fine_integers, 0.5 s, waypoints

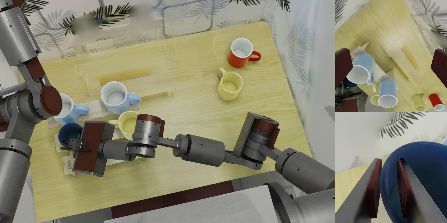R 332 297 209, 32 78 -54, 92 -39 -1, 14. L 615 338 415, 0 -2 -100, 82 -57 1, 81. Camera 70 37 1311, 27 -6 -96, -21 -98 0
33198,29706,20928,-19758,-13064,-10739,1403,61502,33824,41464,27687,14390,-197,8104

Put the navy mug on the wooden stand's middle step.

33477,29591,19543,-19803,-13114,-10640,3206,61567,33701,41892,27658,14379,-103,8193
